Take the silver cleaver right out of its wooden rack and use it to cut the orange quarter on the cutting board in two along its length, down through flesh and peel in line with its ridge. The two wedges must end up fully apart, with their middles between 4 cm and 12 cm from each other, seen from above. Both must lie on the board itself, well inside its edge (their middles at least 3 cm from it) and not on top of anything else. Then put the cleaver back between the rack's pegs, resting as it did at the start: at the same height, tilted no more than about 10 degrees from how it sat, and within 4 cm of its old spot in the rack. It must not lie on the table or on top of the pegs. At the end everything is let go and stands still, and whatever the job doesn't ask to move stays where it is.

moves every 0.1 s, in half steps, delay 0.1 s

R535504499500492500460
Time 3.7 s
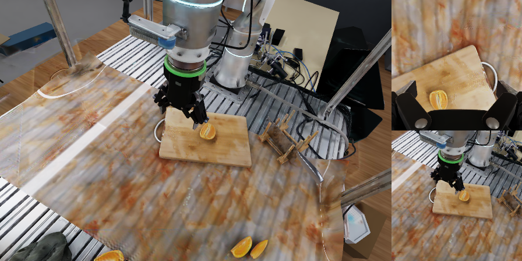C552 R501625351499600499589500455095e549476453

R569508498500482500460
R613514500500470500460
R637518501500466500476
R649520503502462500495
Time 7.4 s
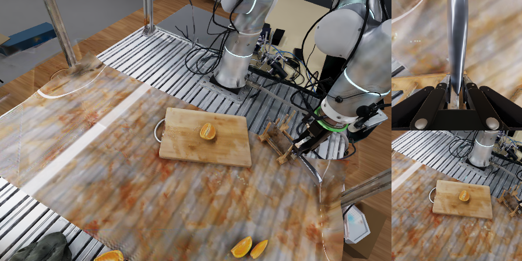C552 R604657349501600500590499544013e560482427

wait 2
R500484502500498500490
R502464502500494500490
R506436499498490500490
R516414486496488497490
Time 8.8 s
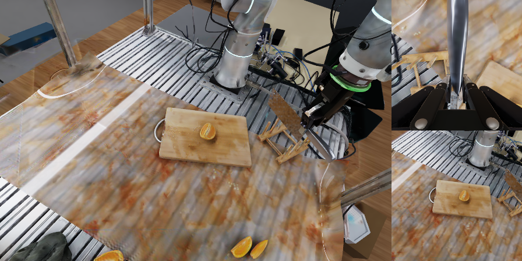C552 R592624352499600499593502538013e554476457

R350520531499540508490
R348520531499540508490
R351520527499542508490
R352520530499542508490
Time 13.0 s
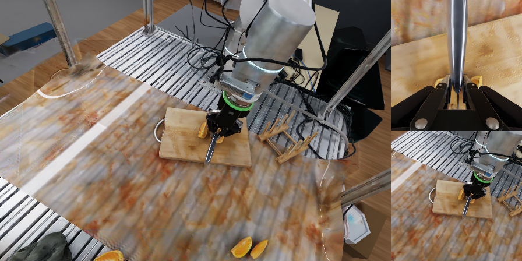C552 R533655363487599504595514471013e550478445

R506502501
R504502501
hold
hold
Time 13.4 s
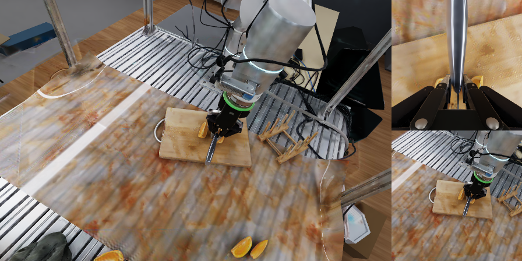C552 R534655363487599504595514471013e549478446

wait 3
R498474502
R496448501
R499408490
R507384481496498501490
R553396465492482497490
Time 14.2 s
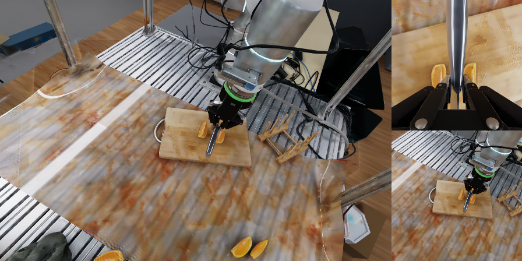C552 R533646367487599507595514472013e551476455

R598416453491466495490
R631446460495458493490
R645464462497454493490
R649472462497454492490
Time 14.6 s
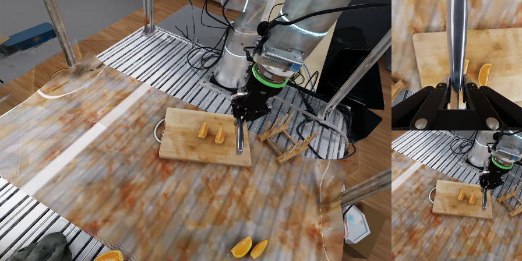C552 R551632361490599502599510493013e554476465

R650474467499454492490
R648476466499454492490
R652476465499454490490
R650480469501456490490
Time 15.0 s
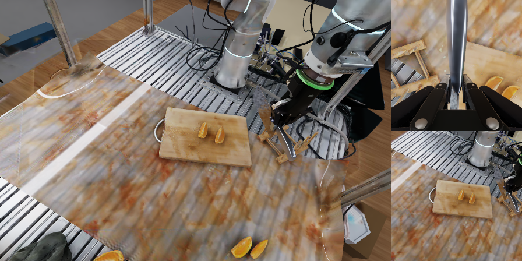C552 R583627354496600499596504529013e554476459

R646484468503456492490
R607508475501470494490
R569532482501482496490
R527530498502492498490
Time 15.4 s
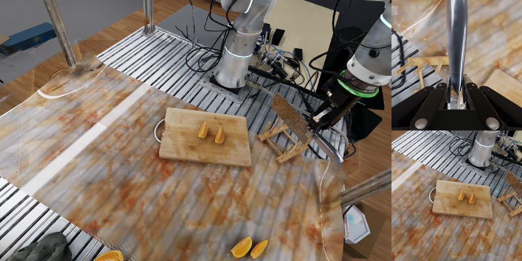C552 R603628349500600499587500549013e554477449

R509516505
hold
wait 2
R500520500
R500540500498502500490
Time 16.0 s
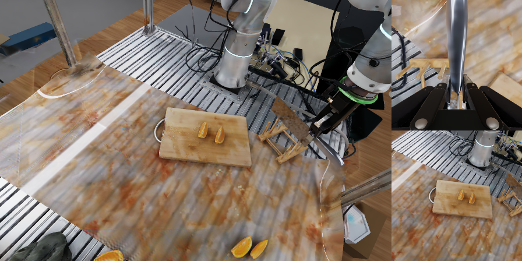C552 R605630349501600500587499550013e554477445

R493568507502506500490
R486586512504506503490
R484588512504510503490
R484586514504512501490
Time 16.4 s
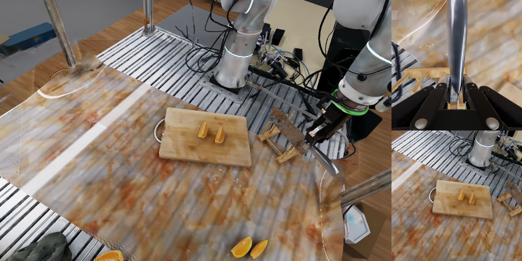C552 R605641347501600498589500547013e555479438

R484574512504510501490
R484566512504508503490
R489548508
R493534509
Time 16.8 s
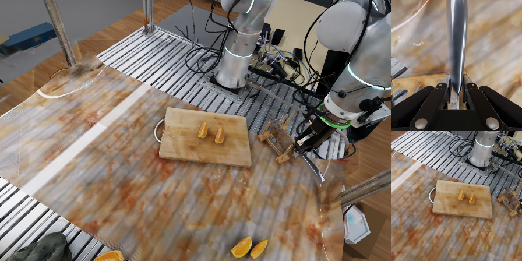C552 R604655348501600499591499541013e556482428

R493520507
R495508503
R495504503
R496502501
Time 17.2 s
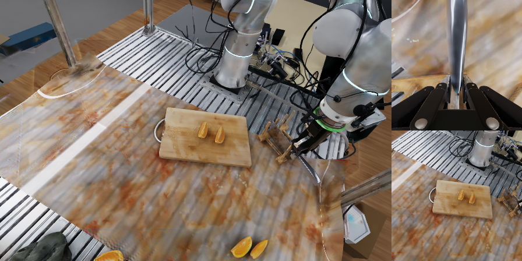C552 R604657349501600500591499541013e557482426

R496502501
R496502501
R496502501
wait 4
R500500502500500500540
R500500502500500500540
R500500500500500500540
R500500500500500500540
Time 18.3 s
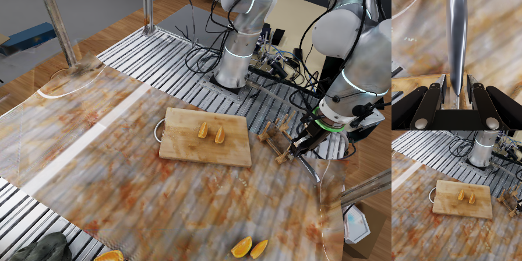C552 R603657349501600500591499541034e557482426

R500476500500500500525
R500454500500500500512
R507418491498498498529
R512398486496498497529
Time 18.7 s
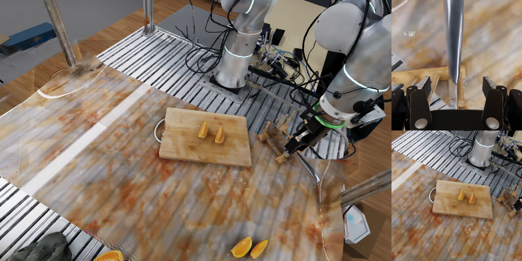C552 R602653351500600502591499541067e556481430

R513402480494500497528
R515418482494500497513
R510454489
R507478491
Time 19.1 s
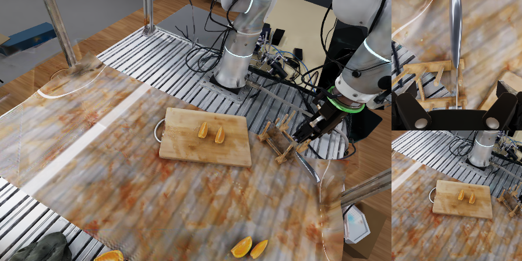C552 R603636349501600500591499540095e554478441

R505494497
hold
R502498498
R502498498
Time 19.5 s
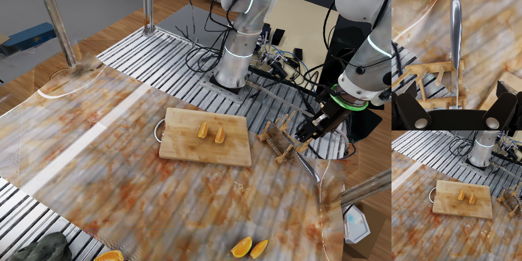C552 R603636349501600500591499541095e554478443

hold
hold
hold
hold
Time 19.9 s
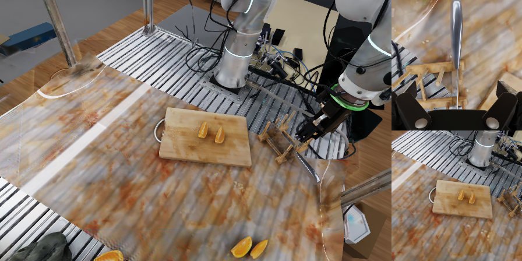C552 R603636349501600500591499541095e554478443

hold
hold
hold
hold
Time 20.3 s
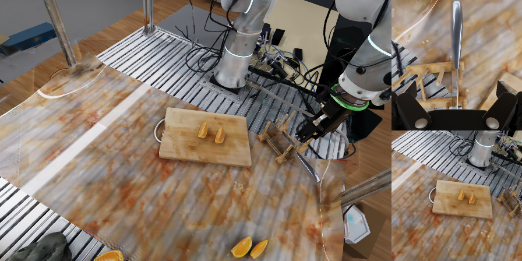C552 R603636349501600500591499541095e554478443

hold
hold
hold
hold
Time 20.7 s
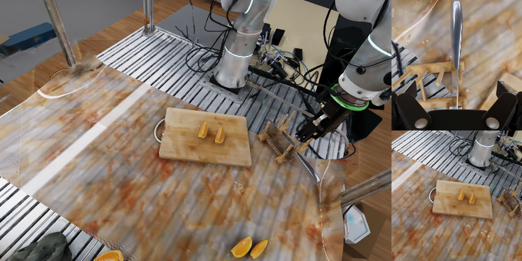C552 R603636349501600500591499541095e554478443

done
